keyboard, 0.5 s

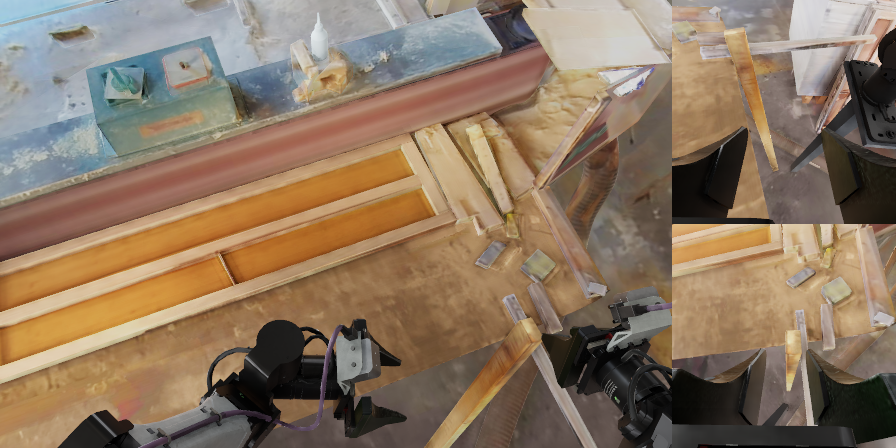R 305 725 207, -29 42 86, 96 14 25, 41. L 72 767 145, 99 17 1, 4 -14 -99, 75. Camera 882, -1 88 47, 100 1 0

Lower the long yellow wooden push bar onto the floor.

esc
